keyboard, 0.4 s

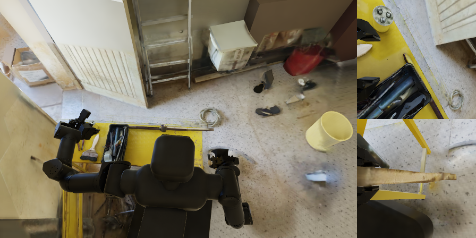R 250 1384 442, -33 93 18, 4 21 -98, 31. L -578 1211 635, 30 84 44, 81 2 -58, 60. Camera 1370, 1 86 51, 100 -1 0

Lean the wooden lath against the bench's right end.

R> a8 f19 w2 k10 e4 j4 x31
